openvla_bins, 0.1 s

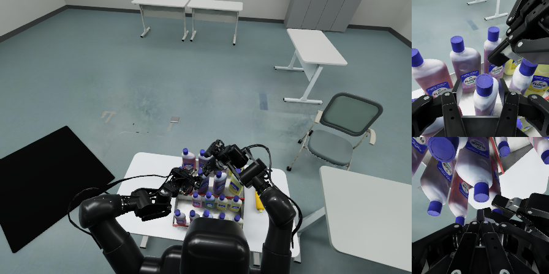R -11 156 955, -52 29 81, -53 63 -56, 0. L -48 184 968, 45 -23 86, 85 42 -33, 54. Camera 1223, 3 -65 -76

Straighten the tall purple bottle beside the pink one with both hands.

129 129 128 127 130 127 0 130 129 128 128 128 128 159
